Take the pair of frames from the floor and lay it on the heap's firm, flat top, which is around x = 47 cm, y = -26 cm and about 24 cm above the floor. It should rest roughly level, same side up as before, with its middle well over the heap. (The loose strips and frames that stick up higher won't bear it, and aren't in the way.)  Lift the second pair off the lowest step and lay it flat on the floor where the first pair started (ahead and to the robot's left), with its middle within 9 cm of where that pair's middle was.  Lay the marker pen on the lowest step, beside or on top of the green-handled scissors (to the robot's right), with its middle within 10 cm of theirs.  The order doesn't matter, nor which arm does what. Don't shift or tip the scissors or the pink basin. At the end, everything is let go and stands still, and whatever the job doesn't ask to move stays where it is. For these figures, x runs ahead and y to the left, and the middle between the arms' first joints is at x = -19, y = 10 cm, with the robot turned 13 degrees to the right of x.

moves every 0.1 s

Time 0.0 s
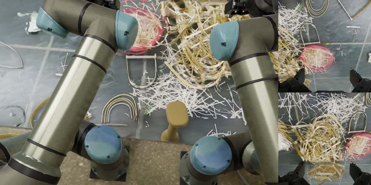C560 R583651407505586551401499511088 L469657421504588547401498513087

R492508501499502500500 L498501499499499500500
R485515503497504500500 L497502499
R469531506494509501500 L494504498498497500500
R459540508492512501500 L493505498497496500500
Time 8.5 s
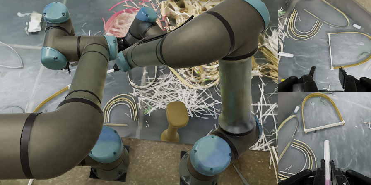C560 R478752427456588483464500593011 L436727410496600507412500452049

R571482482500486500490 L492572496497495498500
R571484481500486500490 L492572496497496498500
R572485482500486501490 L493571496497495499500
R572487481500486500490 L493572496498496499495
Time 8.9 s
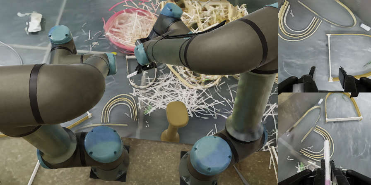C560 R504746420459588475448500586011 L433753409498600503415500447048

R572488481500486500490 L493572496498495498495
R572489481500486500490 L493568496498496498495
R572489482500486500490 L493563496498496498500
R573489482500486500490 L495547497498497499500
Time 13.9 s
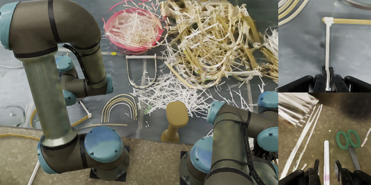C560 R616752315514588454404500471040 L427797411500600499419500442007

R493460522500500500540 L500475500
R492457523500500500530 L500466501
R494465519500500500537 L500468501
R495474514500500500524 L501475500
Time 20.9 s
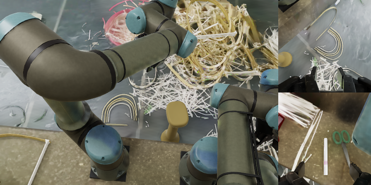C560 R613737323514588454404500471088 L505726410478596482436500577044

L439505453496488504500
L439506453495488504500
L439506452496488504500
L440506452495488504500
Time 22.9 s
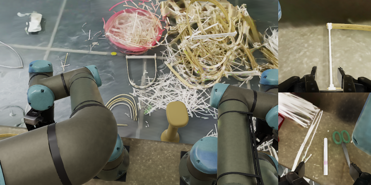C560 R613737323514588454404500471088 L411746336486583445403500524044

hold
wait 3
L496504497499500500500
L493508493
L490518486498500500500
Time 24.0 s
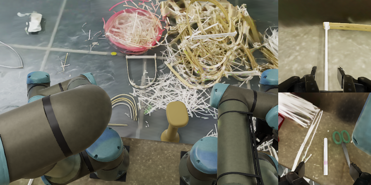C560 R613737323514588454404500471088 L405755330486581443403500523044

L499512492
L500508495500500500460
L500505496500500500460
L500502498500500500460
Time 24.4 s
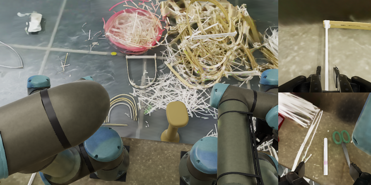C560 R613737323514588454404500471088 L405758328486581443403500523019

L500501498500500500473
L501500499500500499489
L501500499500500499493
L501500500500500500493
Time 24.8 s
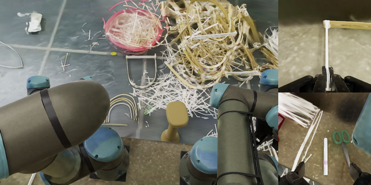C560 R613737323514588454404500471088 L405758328486581443403500523007

L500500500500500500493
L500495502
L500491503
L500481506
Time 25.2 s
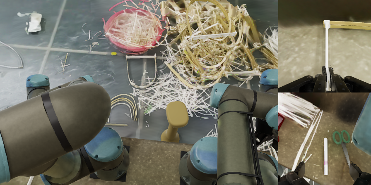C560 R613737323514588454404500471088 L405756328487581443403500523007

L501476508
L500476508
L500482507
L500491503
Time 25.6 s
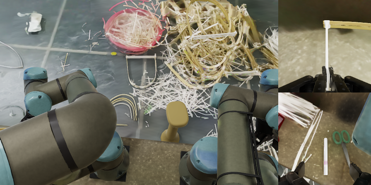C560 R613737323514588454404500471088 L405749331487581443403500523007

L501496502
hold
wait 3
L501500510500497500493
L503500520500494500493
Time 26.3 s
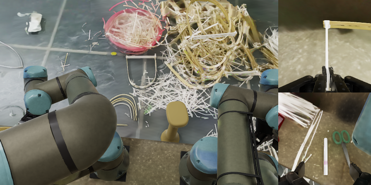C560 R613737323514588454404500471088 L406748333488581443402500521007

L505499541500489500493
L507499554500485500493
L509499567500482500493
L510499569500481500493
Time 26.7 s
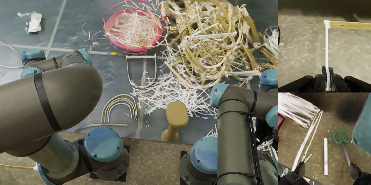C560 R613737323514588454404500471088 L409748352499581441400500503007

L510499571500481500493
L509499571499480500493
L510500571499480500493
L510500571500480500493
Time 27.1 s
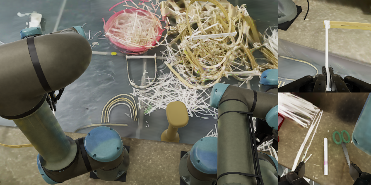C560 R613737323514588454404500471088 L414747378513581442403500478007

L510500571500480500493
L509499572500480500493
L510502572500480500493
L510505570500481500493
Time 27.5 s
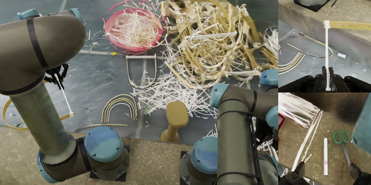C560 R613737323514588454404500471088 L418748404527581448411500454007

L508526558500484500493
L506544547500487500493
L503563524500493500493
L501568512500497500493
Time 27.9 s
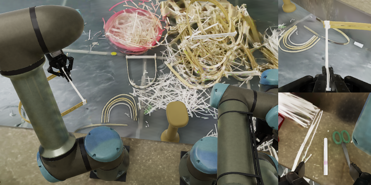C560 R613737323514588454404500471088 L421764419534581453419500442007

L500568500
L500564500
L501553499
L501545499
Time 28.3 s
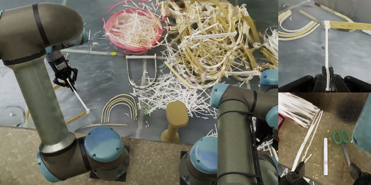C560 R613737323514588454404500471088 L421785419534581452419500442007

L500531499
L500524500
L500517500
L500515500
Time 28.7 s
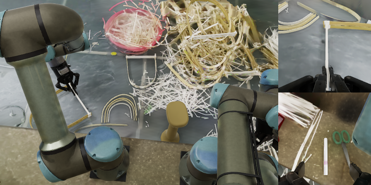C560 R613737323514588454404500471088 L421794418534581452419500442007

L500509500
L500504500
hold
hold
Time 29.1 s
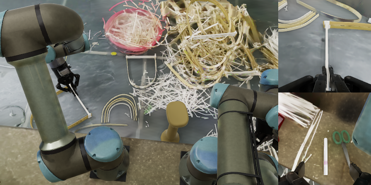C560 R613737323514588454404500471088 L421795418534581452419500442007

L499500501500500500538
L499498502500500500538
L498496503500500500540
L497495503500500500529
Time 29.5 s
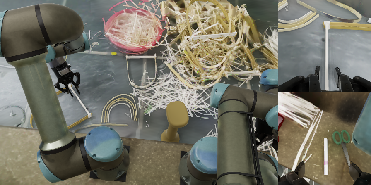C560 R613737323514588454404500471088 L421795419534581452419500442038

L494486507500500500527
L491478510500500500514
L489462513500500500527
L489452513500500500517
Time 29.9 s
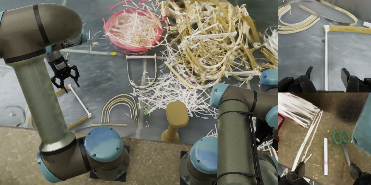C560 R613737323514588454404500471088 L418786423535580452419500442065

L492444509500500500525
L496443505500500500512
L499456501501500500513
L499468501
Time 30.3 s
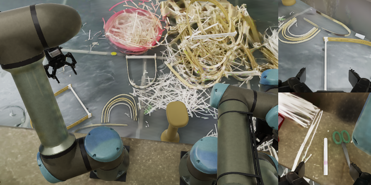C560 R613737323514588454404500471088 L417768425535581452419500442085

L499486500
L499493499
hold
hold
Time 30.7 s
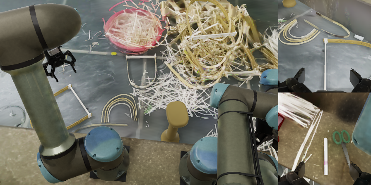C560 R613737323514588454404500471088 L417766424535581452419500442087

hold
hold
hold
hold
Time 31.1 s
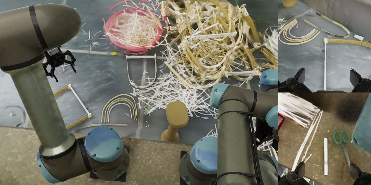C560 R613737323514588454404500471088 L417765425535581452419501442087

hold
hold
hold
hold
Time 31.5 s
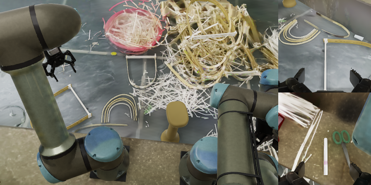C560 R613737323514588454404500471088 L417765425535581452419501442087

hold
hold
hold
hold
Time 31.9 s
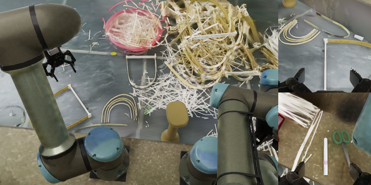C560 R613737323514588454404500471088 L417765425535581452419501442087

done
